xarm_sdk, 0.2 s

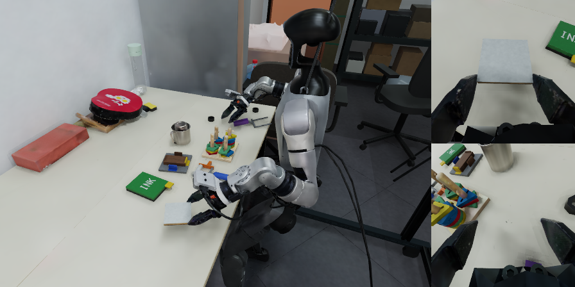R 289 -175 54, 50 66 -57, 62 -73 -30, 83. L 213 356 71, 75 36 -55, 43 -90 0, 70. Camera -16 792 627, 28 -77 -57, -94 -35 0
right.set_servo_cartesian([289.4, -175.5, 53.6, -152.6, -50.0, 18.8])
right.set_gripper_position(850)
left.set_servo_cartesian([212.5, 356.4, 71.4, -179.5, -56.3, 25.0])
left.set_gripper_position(716)

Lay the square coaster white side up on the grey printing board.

left.set_servo_cartesian([233.9, 326.6, 71.4, -180.4, -54.8, 23.8])
left.set_gripper_position(497)
